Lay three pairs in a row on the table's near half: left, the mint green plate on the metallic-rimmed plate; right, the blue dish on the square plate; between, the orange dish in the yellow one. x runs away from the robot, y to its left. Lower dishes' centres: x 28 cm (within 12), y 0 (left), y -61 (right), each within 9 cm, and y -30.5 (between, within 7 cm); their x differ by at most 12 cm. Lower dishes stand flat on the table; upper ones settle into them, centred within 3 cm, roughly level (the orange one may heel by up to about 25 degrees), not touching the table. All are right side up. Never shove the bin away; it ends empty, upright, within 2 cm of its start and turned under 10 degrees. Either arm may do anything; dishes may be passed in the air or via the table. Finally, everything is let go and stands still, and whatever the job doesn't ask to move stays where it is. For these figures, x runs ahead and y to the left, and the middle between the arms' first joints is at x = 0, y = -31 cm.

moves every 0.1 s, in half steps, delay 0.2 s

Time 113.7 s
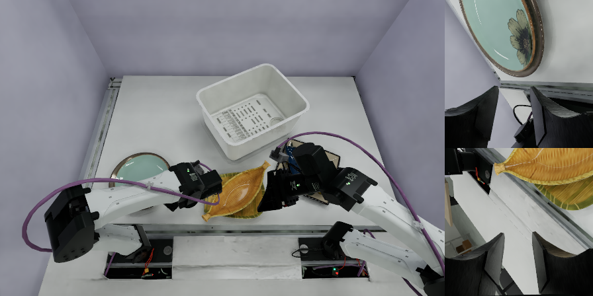C560 R531671302425566506563569536035 L452686316451575545557566451042

L484492497502500512500
L484492497502500512500
L484492497502500512500
L484492497502500512500
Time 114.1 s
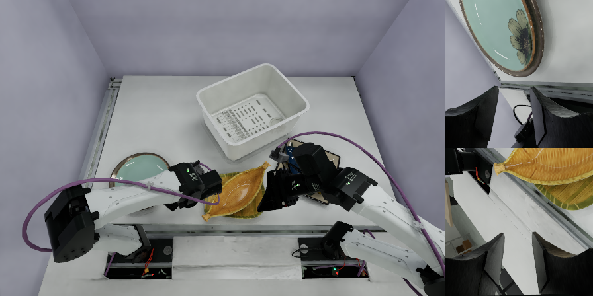C560 R531671302425566506563569536035 L452686316451575545557566451042

L484492496502502512500
L484492496502502512500
L484492497502500512500
L484492497502500512500
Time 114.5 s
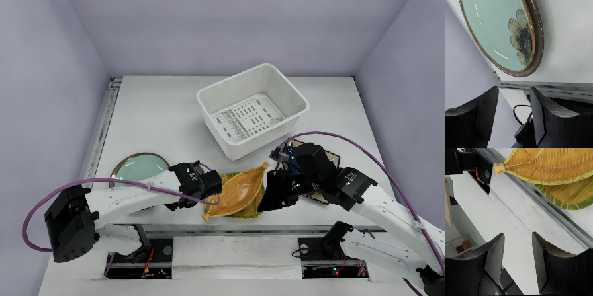C560 R531671302425566506563569536035 L452686316451575545557566451042

L484492497502500512500
L484492497502500512500
L484492497502500512500
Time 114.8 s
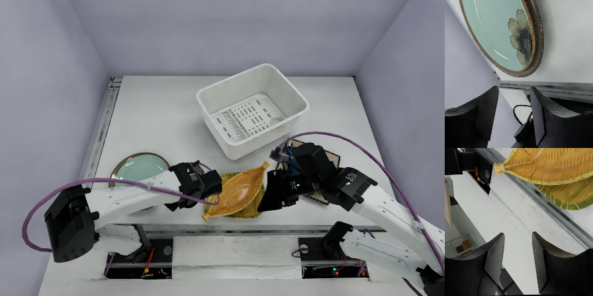C560 R531671302425566506563569536035 L452686316451575545557566451042

L484492497502500512500
L484492496502502512500
L484492496502502512500
L484492497500500511500
L484492497500500511500
L482492497500500511500
L484492497500502511500
L484492497500502511500
done
